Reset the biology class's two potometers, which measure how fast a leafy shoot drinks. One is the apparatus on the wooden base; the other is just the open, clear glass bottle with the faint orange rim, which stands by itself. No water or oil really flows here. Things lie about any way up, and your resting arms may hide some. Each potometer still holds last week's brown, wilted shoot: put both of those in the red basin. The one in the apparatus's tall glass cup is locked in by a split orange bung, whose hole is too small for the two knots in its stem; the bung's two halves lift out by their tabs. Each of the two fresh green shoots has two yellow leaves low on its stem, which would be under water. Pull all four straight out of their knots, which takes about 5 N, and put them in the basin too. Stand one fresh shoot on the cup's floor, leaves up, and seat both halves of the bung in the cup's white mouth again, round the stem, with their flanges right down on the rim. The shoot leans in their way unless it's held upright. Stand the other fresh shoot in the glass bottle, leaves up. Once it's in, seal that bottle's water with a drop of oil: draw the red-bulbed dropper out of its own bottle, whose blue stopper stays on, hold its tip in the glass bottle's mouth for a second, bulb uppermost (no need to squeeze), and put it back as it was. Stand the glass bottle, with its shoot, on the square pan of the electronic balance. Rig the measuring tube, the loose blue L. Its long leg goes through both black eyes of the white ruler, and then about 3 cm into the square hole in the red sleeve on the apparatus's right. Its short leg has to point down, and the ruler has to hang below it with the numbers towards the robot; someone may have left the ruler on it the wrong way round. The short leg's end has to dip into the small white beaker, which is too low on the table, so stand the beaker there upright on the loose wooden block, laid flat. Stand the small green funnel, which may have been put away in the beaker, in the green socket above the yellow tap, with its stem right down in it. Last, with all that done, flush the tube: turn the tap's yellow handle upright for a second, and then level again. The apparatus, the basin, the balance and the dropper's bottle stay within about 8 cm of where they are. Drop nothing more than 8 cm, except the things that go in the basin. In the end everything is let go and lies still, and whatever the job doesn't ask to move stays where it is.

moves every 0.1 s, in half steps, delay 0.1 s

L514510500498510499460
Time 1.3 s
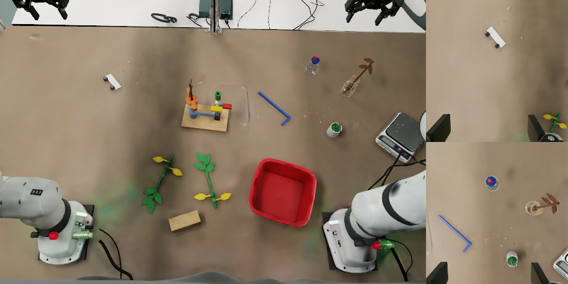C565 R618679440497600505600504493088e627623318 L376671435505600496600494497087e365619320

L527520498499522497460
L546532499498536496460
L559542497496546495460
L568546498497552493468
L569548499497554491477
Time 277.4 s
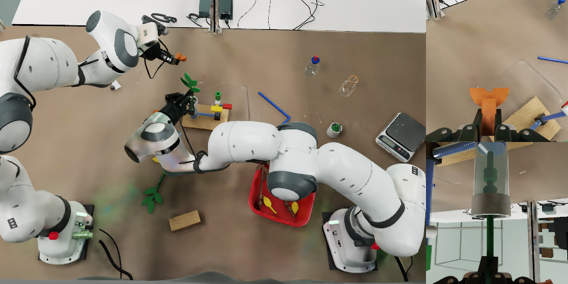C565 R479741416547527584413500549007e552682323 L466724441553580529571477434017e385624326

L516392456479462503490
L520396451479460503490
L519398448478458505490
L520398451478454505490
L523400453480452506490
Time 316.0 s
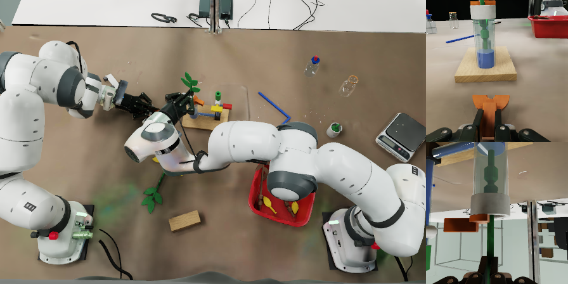C565 R478741416547527584413500549007e552682323 L440784419594529482480501402016e387660370

L532392506506508520490
L545378508508512531490
L557370508510514540490
L562368507511516543490
L558372506512516541490
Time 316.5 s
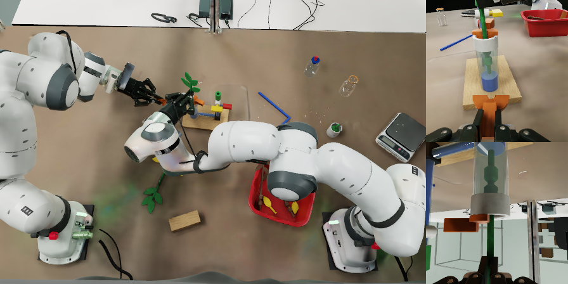C565 R478741416547527584413500549007e552682323 L447765423586543475470504405016e390647360

L554378509510516540490
L546396513510514537490
L540410516507512533490
L537442512505508525490
L533470507504506519490
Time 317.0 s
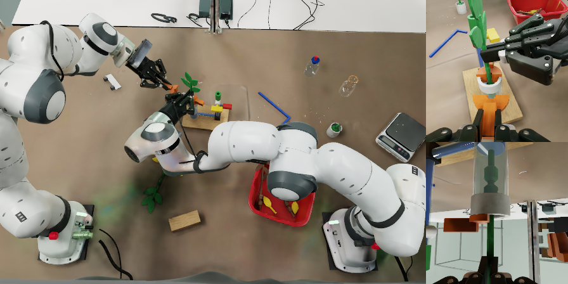C565 R478741416547527584413500549007e552682323 L457743424570564469456503410016e391635346

L528490504502504516490
L523506501500500512490
L519514500498498506490
L517520499498496503490
L517524499
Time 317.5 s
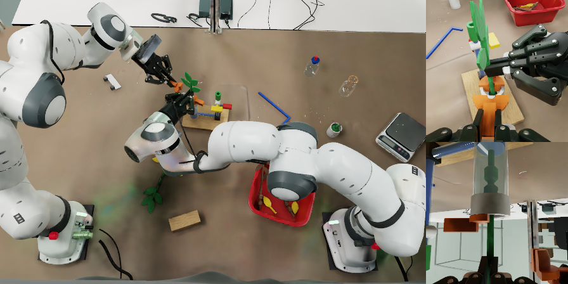C565 R478741416547527584413500549007e552682323 L462740424565569467453503412016e393634343

L517526499
L520524499
L519518500
L516514501
L515510503
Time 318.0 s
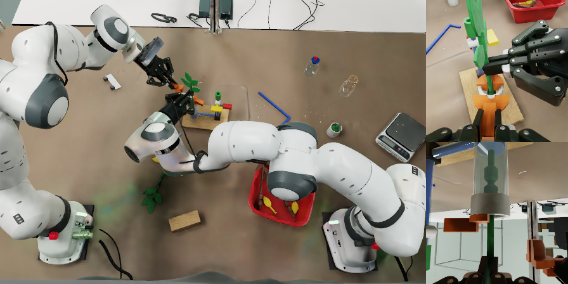C565 R478741416547527584413500549007e552682323 L463742423563570467452502412016e394635344

L515510503
L515510503
L513510501
L512510503
L512510503
L512510503
L513510501
L513510501
L513508501
L511506502
L511504502
L511504502
L511504502
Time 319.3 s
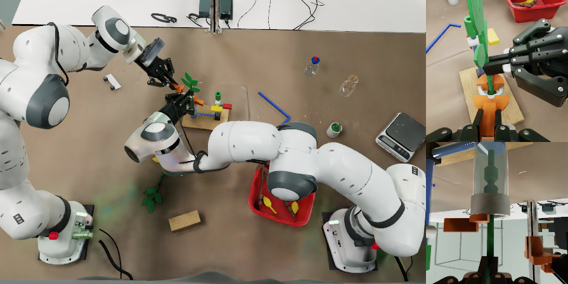C565 R478741416547527584413500549007e552682323 L463743423563570467453502412016e394635344

L509504501
L506504502
hold
hold
hold
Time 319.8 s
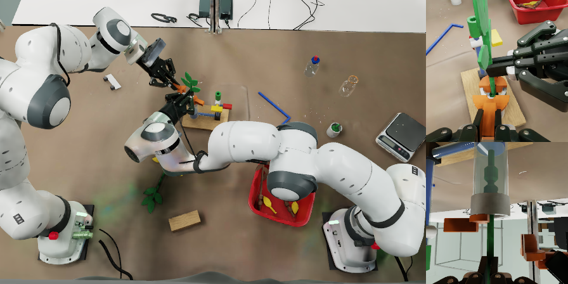C565 R478741416547527584413500549007e552682323 L465744423564570468454501411016e395636344

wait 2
L505506496502498501490
L511514490501496503490
L516516486
L519516481501496503490
L518512483
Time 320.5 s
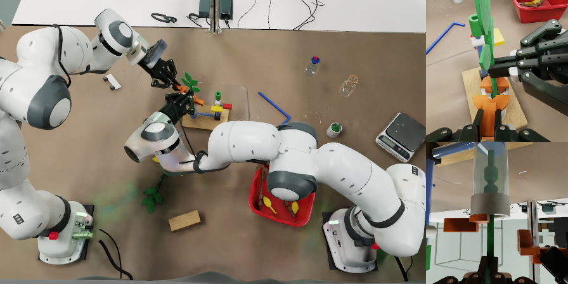C565 R478741416547527584413500549007e552682323 L466745423564570469456501410016e395636344

L517510485
L514508485
L512510489
L512508489
L513506487
